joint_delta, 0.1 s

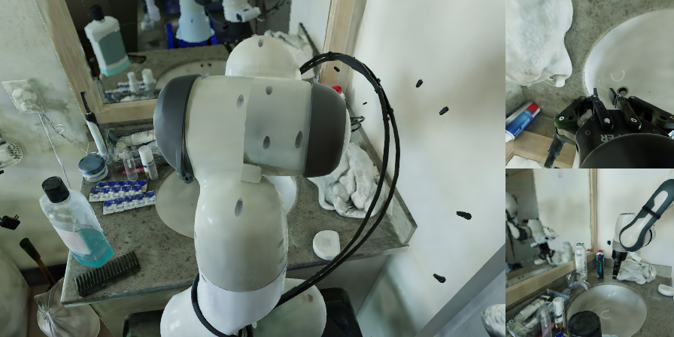R joints -1 3 -15 -142 -5 157 -29, 508 -154 75, 18 -10 -98, -26 96 -14, 31. Camera -218 20 867, 67 -10 -74, -15 -99 0

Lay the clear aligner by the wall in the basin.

R497523472546462493629501
